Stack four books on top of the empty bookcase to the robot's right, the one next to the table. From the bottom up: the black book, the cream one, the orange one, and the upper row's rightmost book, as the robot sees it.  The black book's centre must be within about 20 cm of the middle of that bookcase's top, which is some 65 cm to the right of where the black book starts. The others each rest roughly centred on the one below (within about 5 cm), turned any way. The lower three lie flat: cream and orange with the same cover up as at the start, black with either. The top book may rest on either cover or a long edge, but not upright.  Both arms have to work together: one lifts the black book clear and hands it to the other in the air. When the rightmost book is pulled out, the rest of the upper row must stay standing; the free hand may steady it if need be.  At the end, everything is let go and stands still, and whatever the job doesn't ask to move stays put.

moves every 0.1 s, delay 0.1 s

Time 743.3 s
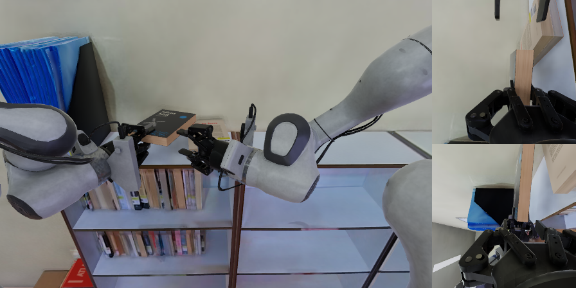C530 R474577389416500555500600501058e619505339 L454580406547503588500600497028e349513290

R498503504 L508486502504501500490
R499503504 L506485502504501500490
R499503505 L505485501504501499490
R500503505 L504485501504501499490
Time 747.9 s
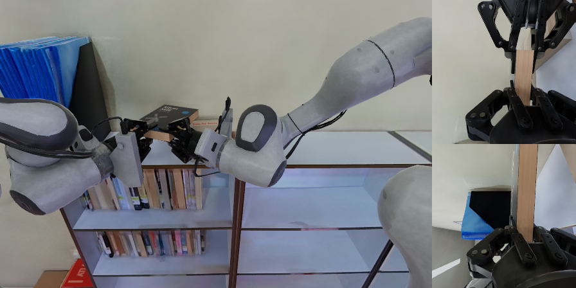C530 R461576401417501556500600499028e608509349 L455577407547500588500600499028e348514290

R502498502 L502499500
R502498502 L502499500501500501533
R502498502 L502499500501500501533
R502498502 L502500500501500501533
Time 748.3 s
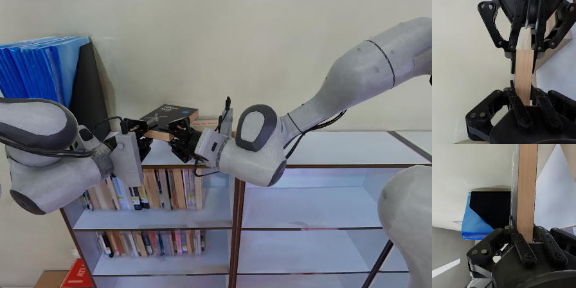C530 R461576401417501556500600499028e608509349 L455577407547500588500600500033e348515290

R501497502 L501502500500500500525
R501495502 L500504500499500500515
R500493502 L498507500498500501506
R498491501 L497509500
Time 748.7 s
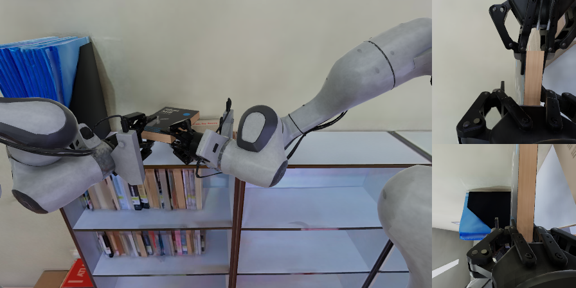C530 R462578401417502556501600498028e608509349 L457574407548498588501600502062e347517290

R499492501 L497509499
R499492501 L497509499
R499492501 L497509499
R499492501 L497509499
R499492501 L497509499
R499492501 L497509499
R513491502 L496511497
R527490502 L495512494
R540489502 L494513491
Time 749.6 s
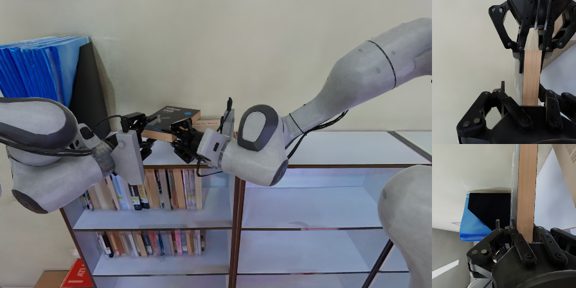C530 R463577402417502556501600499028e610509348 L456575407548498588501600502062e347517289

R549491498 L493514489
R552493495500500502490 L493514487
R549494491 L493514487
R546496487499501502490 L495512489e497505490
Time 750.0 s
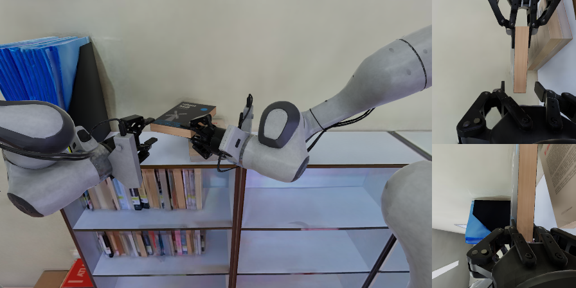C530 R478576406418501558502600501028e620508341 L455576405548499588500600502062e347516287

R544497484499502502490e537502465 L497510492e497506493
R543499483499502502490e536503464 L498508494
R544499482499502502490 L503501499496504502460
R545499483499503503490 L508496502494508504460
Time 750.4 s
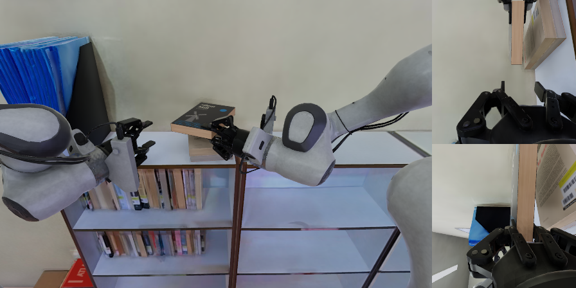C530 R492577405421501561502600501028e630508331 L454578403548500588499600501060e347516286

R545499484499503503490 L510490506493511506460
R544499484499504503490 L510487510491512507460
R544499484499503503490 L509487512489513508461
R543499484499503503490 L510489512489513508471
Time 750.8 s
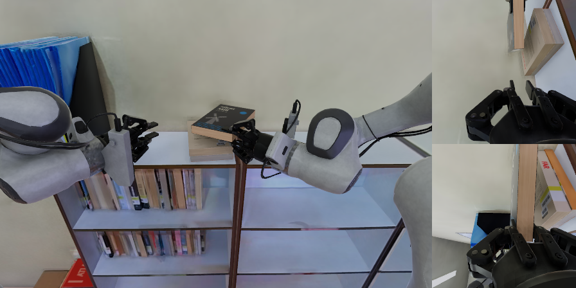C530 R509578404425502567503600501028e639509318 L457574404559508581490599497019e348514286

R543500484499503503490 L512490513488513508481
R543500484499504503490e526514450 L515490513488513508491
R542500484499503503490e525516449 L518490513488513509500
R541501485499503504490 L518490514488512508500
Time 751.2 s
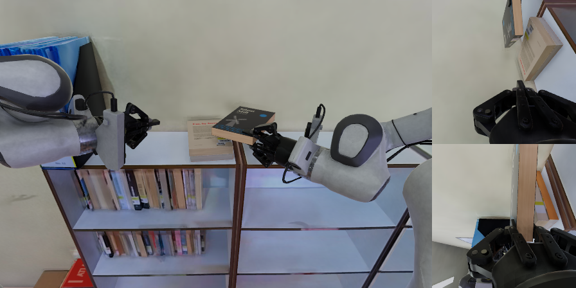C530 R525580403429502571504600501028e645510305 L459569406567520571481598491000e350511290

R541501486499503505490 L518491514488511507500
R540502487499503505490 L516492514488510507500
R540504488499503504490 L515493514488509505500
R540507488499503504490 L514493515488507504500
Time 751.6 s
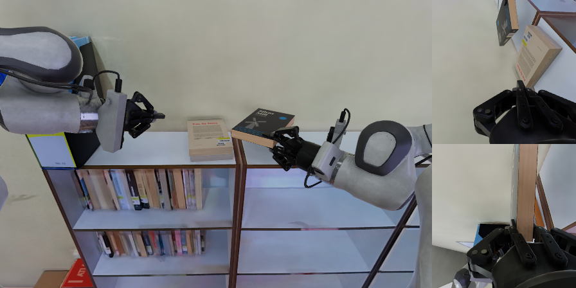C530 R539581402433502574504600501028e650513291 L462566409572531561472595485000e352510299

R539509488498503504490e510522453 L513493515488506503500
R539511489498503505490e509524455 L513495514488504501500
R539511490498503505490 L512496514488503500500
R538510491499503506490 L512497514487501499500
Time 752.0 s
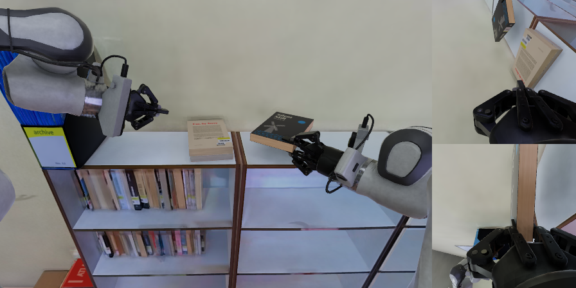C530 R552584401435502576505600501028e651515280 L464565412574538556468592479000e354510307

R538511491499502506490 L511499514486499498500
R538511492499502506490 L510502514486497497500
R538512493498502505490 L509504514485496496500
R539511495498503505490 L507507515485494496500
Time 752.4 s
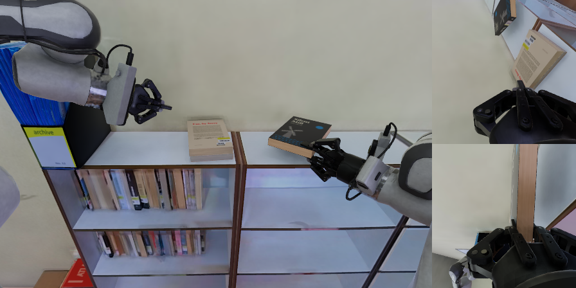C530 R566589400438502579505600501028e651518270 L466564415574542552470591470000e357510312

R539511496499503505490 L506509516484492496500
R539511496499503506490 L506510516484490496500
R525507495499501506490 L506512518482487495500
R512504494499500505490 L506514521481484494500
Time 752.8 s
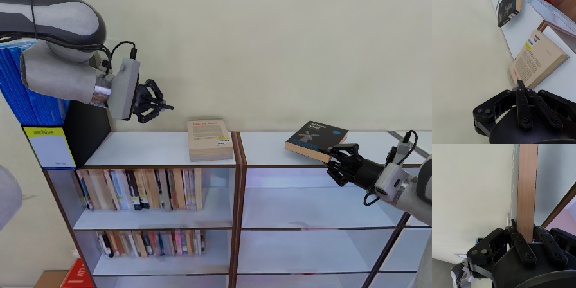C530 R581593400442502582504600501028e650519264 L467566419574544551479587455000e360509317

R500500494499498504490 L505514525480481493500
R493499493499497504490 L505515527480480492500
R493499493499497504490 L504514528480479493500
R493499493499498504490 L503514528480479493500
